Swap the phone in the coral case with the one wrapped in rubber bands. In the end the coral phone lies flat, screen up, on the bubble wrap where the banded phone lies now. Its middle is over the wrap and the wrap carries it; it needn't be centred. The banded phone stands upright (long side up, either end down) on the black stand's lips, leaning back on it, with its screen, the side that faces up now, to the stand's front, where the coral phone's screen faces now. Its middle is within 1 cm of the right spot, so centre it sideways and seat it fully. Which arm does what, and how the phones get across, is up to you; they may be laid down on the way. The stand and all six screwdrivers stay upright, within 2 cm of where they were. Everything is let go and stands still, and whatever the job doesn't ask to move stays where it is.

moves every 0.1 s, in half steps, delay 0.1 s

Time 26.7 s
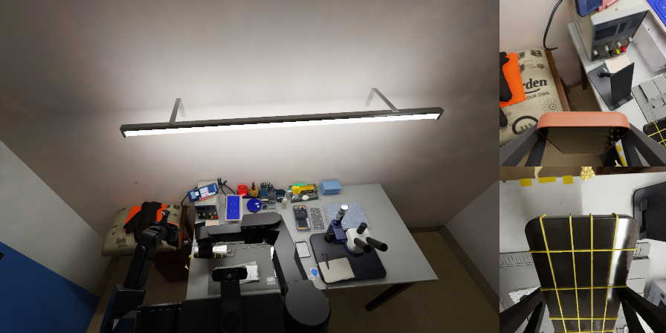C546 R444775367499600504498496600073e520702367 L403747388519573566596501471070e370740286

R480540495498504494490
R486534493496504494490
R491522487e485518491 Le500500502
R489518487
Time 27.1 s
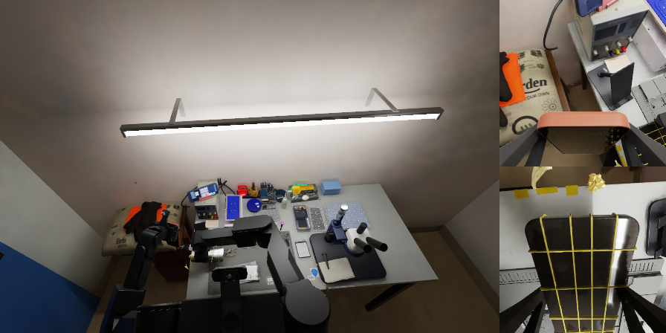C546 R440782366504600504499497600073e512704364 L403747388519573566596501471070e370740286

R494510494e496516494 Le500500502
R496508494e502524494 Le500500502
R493512488496502500490
R491508489e499520492 Le500500502
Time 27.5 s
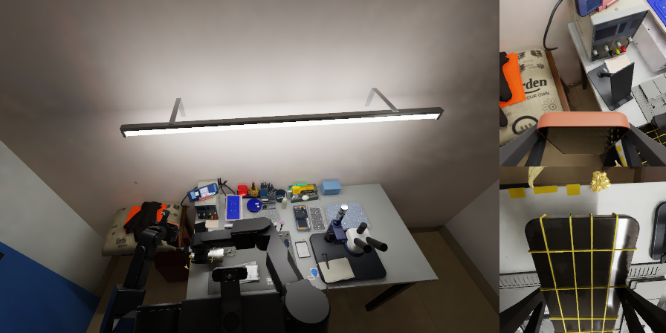C546 R440784366506600505499496600073e511706363 L403747388519573566596501471070e370740286

R489508491
R489502491e499520492 Le500500502
R489500491e502526492 Le500500502
R489504487496500502490
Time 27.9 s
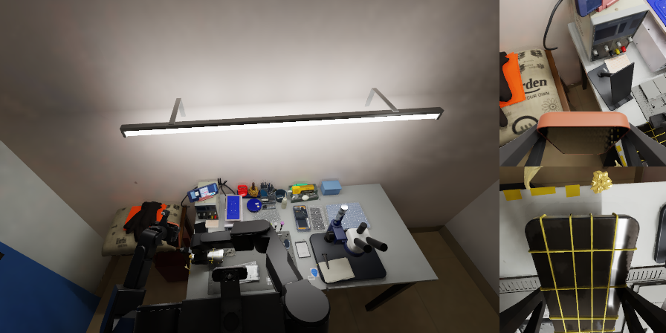C546 R440786366507600505499496600073e510709362 L403747388519573566596501471070e370740286

R491504491e498516494 Le500500502
R491506491
R489504489e499520492 Le500500502
R491502489e503526490 Le500500502
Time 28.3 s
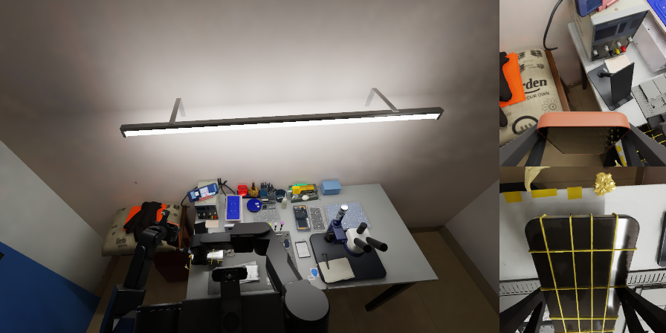C546 R440787366507600505499495600073e510712361 L403747388519573566596501471070e370740286

R489504489496502502490
R489502489e497514492 Le500500502
R489506491
R489504491e499518492 Le500500502
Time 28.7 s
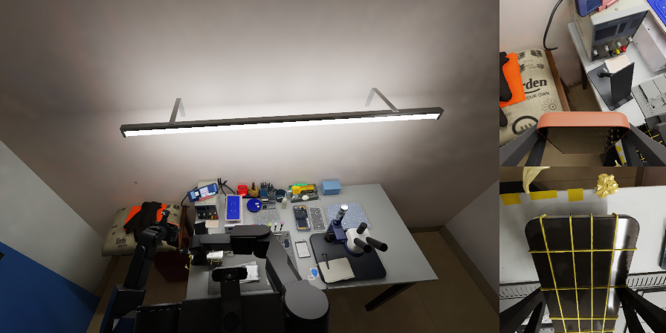C546 R439788366508600505499495600073e510715360 L403747388519573566596501471070e370740286

R491504491
R491500489494504502490
R493498492
R491496491
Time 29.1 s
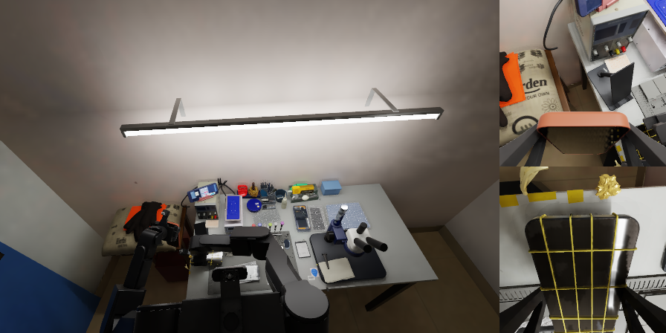C546 R439789366509599505499496600073e510716359 L403747388519573566596501471070e370740286

R491498489
R493498490
R495500492
R498498496
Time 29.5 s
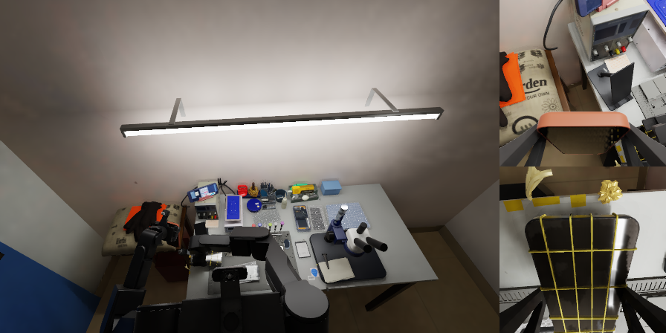C546 R438789365508600503500497600073e509716359 L403747388519573566596501471070e370740286

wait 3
R502508500500500502490
R504514500
R506520500502500502490
R508522502502498502490e502490504 Le488486501
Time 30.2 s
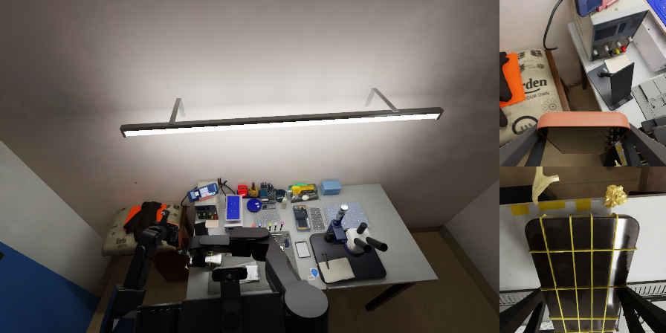C546 R437790364506600502500498600073e509717359 L403747388519573566596501471070e370739286

R512524505502498502490e500486506 Le486482501
R519524511506498498490
R515510519506500498519 L492494501
R515506517504502496519 L496496502
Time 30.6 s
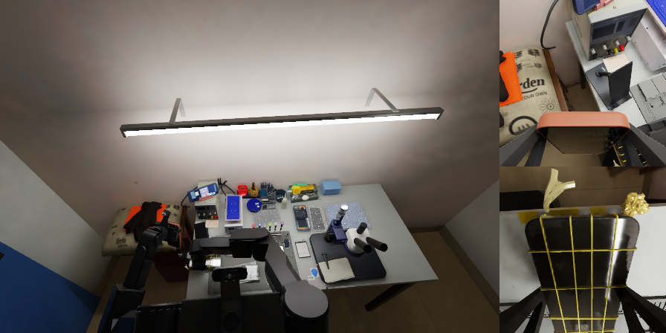C546 R436793362502600501498499600074e509717358 L404748388520573565596500471070e369738286

R515504515504502496518 L498496502
R515504515 L498496502
R513506513
R513504513
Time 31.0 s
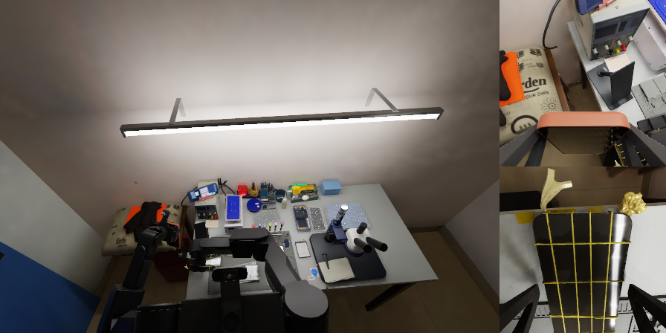C546 R436793362503600501499499600090e509717358 L403747388519573565596501471070e368738286

R513504511
R509478509
R506452504
R516436507511502511509
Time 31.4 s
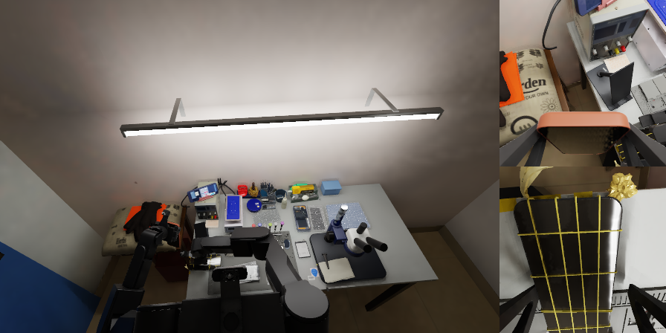C546 R439792364506600503500496600090e511716360 L403747388519573565596501471070e368738286

R525436510523506521509 Le490486501
R544448503525504524506e582474529 Le488486501
R542454499525504524500e573472523
R540454496529500520500
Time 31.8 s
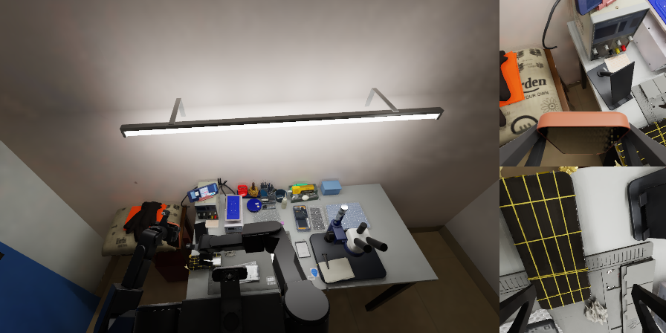C546 R446782370495598520511480597098e524712364 L403747388519573565596501471070e367736286

R539466486527502522500
R543476485525504520500 L524500501499494492490
R543482479523504519500 L544500505495488484490
R538490474521504519500 L580498509496488476490e540536535
